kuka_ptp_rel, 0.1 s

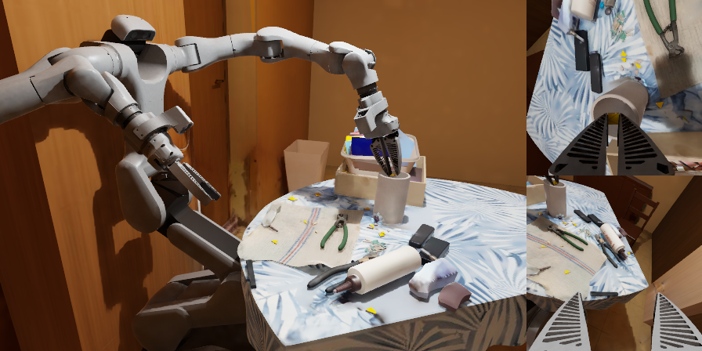R joints -139 -61 64 -166 113 -62 -56, 369 -271 191, 76 0 -65, 30 -89 34, 119. L joints -18 26 114 -62 -15 13 -58, 751 167 157, 39 -3 -92, -86 33 -38, 17. Camera 729 -915 510, -32 88 -34, 94 34 0

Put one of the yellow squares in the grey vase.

L: GRIP(12.4)
